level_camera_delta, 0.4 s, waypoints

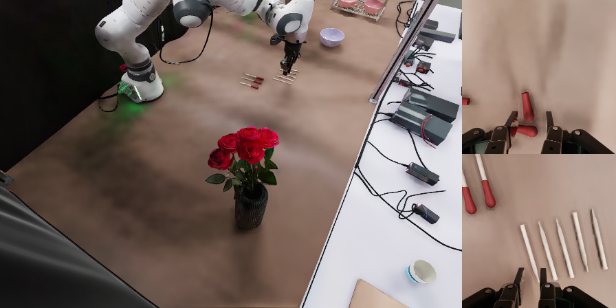R 278 802 1044, -1 100 1, 65 0 76, 21. L 409 831 1513, 0 100 2, 43 -2 90, 37. Camera 869, 0 83 56, 100 0 0

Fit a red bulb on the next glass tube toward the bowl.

R487534502499471499501 L495519496498498501499
